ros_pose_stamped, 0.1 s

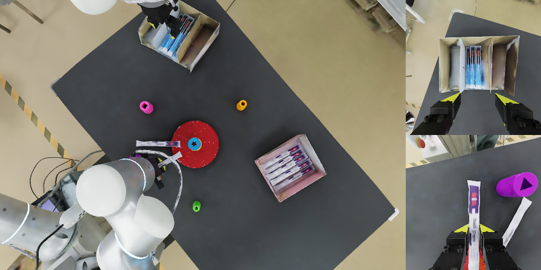R 448 38 45, 14 -5 -99, 19 98 -2, 16. L 745 349 153, 0 0 -100, 33 -94 0, 59. Camera 601 -7 845, 3 4 -100, 77 -64 0
right_pose: {position: {x: 0.4483, y: 0.0378, z: 0.0449}, orientation: {x: 0.094, y: 0.993, z: -0.017, w: 0.072}}
right_gripper: {position: 0.0162}
left_pose: {position: {x: 0.7451, y: 0.3490, z: 0.1527}, orientation: {x: 0.986, y: 0.167, z: 0.000, w: 0.001}}
left_gripper: {position: 0.0593}

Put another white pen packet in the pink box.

right_pose: {position: {x: 0.4503, y: 0.0426, z: 0.0988}, orientation: {x: 0.107, y: 0.991, z: -0.010, w: 0.077}}
right_gripper: {position: 0.0000}
left_pose: {position: {x: 0.7451, y: 0.3488, z: 0.1527}, orientation: {x: 0.986, y: 0.167, z: 0.000, w: 0.001}}
left_gripper: {position: 0.0601}
